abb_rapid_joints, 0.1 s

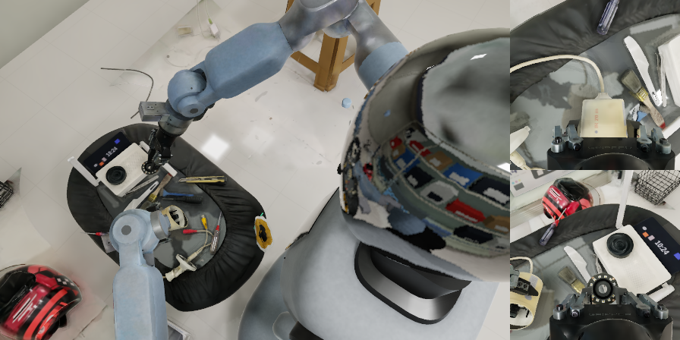R joints 28 57 -85 83 87 -32 -4, 582 -24 112, 29 43 -86, 81 -58 -2, 32. L joints 31 -57 15 -101 -136 -9 -73, 465 69 52, 26 -29 -92, 76 -52 38, 62. Camera 78 179 1030, 25 -35 -90, -81 -58 0
T_ROB_R: MoveAbsJ [27.9,57.4,-84.8,82.7,87.2,-31.5,-4.0], vmax, fine, tool0;
T_ROB_R: g_MoveTo 31.8;
T_ROB_L: MoveAbsJ [31.3,-56.8,15.5,-101.1,-136.0,-8.6,-73.2], vmax, fine, tool0;
T_ROB_L: g_MoveTo 62.3;

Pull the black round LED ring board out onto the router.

T_ROB_R: MoveAbsJ [29.3,63.0,-87.4,74.8,90.1,-33.8,-5.9], vmax, fine, tool0;
T_ROB_R: g_MoveTo 20.9;
T_ROB_L: MoveAbsJ [28.8,-56.2,20.2,-102.0,-134.3,-10.0,-72.3], vmax, fine, tool0;
T_ROB_L: g_MoveTo 49.2;
